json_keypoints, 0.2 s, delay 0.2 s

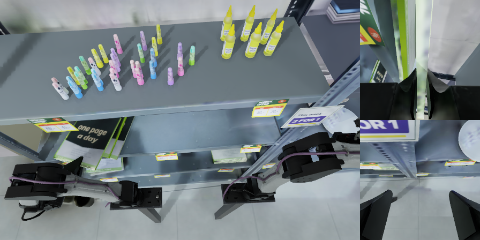R 109 -512 223, 83 -1 -56, 1 -100 3, 87. L 159 470 56, 98 -12 -13, 13 0 99, 11. Camera -171 49 931, 50 -1 -87, -5 -100 -1
{"right": {"points": [9.6, -511.3, 290.9, 108.4, -458.8, 222.0, 109.2, -565.7, 224.8]}, "left": {"points": [41.1, 483.8, 71.3, 161.3, 469.6, 71.1, 157.1, 469.6, 40.1]}}

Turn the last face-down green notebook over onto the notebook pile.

{"right": {"points": [9.6, -511.1, 291.1, 108.5, -458.6, 222.2, 109.2, -565.6, 224.9]}, "left": {"points": [41.4, 479.9, 43.6, 162.3, 460.6, 48.9, 154.1, 461.2, -0.8]}}
